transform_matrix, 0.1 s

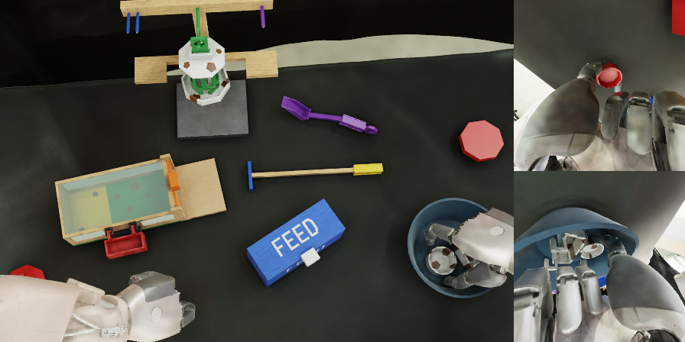R 320 -329 22, -5 25 -97, -97 -23 -1, 58, tips -53 -64 202, -50 -134 201, -22 -78 97, -3 -80 91, 16 -86 80. L 293 153 39, 26 8 -96, 27 -96 -1, 45, tips -48 71 198, -47 128 198, -25 79 98, -3 80 93, 15 86 83. Camera 169 10 1055, 32 -4 -95, -12 -99 0
right matrix: 0.226 -0.973 -0.046 0.320 -0.942 -0.231 0.245 -0.329 -0.249 -0.012 -0.968 0.022; gripper: 0.058; thumb: -0.053 -0.064 0.202; index: -0.050 -0.134 0.201; middle: -0.022 -0.078 0.097; ring: -0.003 -0.080 0.091; little: 0.016 -0.086 0.080
left matrix: 0.928 0.269 0.257 0.293 0.258 -0.963 0.077 0.153 0.268 -0.005 -0.963 0.039; gripper: 0.045; thumb: -0.048 0.071 0.198; index: -0.047 0.128 0.198; middle: -0.025 0.079 0.098; ring: -0.003 0.080 0.093; little: 0.015 0.086 0.083

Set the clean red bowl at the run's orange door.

right matrix: 0.226 -0.973 -0.047 0.320 -0.942 -0.230 0.245 -0.329 -0.249 -0.011 -0.968 0.022; gripper: 0.060; index: -0.050 -0.133 0.201
left matrix: 0.927 0.273 0.257 0.294 0.261 -0.962 0.081 0.154 0.269 -0.008 -0.963 0.048; gripper: 0.028
